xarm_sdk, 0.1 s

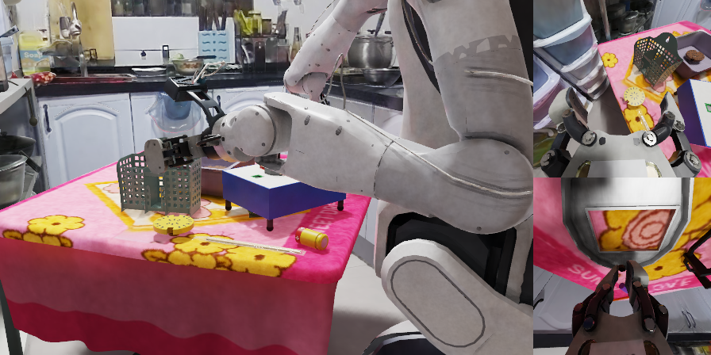R 487 -343 39, -1 -9 -100, 96 -27 1, 11. L 454 247 193, 95 -13 -29, -13 -99 0, 126. Camera -159 890 395, 52 -81 -28, -84 -54 0
right.set_servo_cartesian([486.8, -343.3, 39.0, 179.3, 5.3, 74.4])
right.set_gripper_position(72)
left.set_servo_cartesian([454.2, 247.3, 192.7, -179.6, -73.4, -8.0])
left.set_gripper_position(850)

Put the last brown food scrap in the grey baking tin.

right.set_servo_cartesian([501.1, -326.5, 81.9, 177.3, 1.4, 70.4])
right.set_gripper_position(0)
